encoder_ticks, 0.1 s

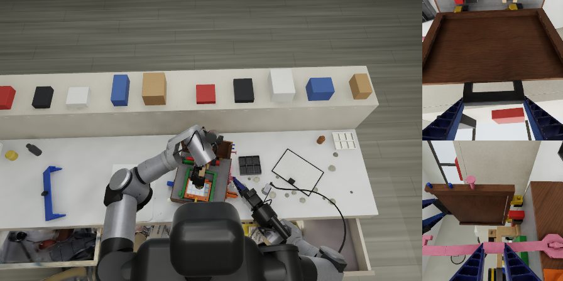R joints -5 -47 50 -84 -38 -45 -6, 375 -152 118, 86 52 3, 5 -2 -100, 24. L joints -78 21 -42 -85 38 94 -141, 519 -35 277, 49 -10 -87, 22 98 1, 76. Camera -1 -26 1341, 42 -2 -91, -4 -100 1
1986,1513,2618,1092,1614,1533,1980,24,1161,2285,1568,1078,2480,3112,441,76

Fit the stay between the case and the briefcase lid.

1992,1496,2607,1053,1589,1581,1985,0,1161,2285,1568,1078,2480,3112,441,35
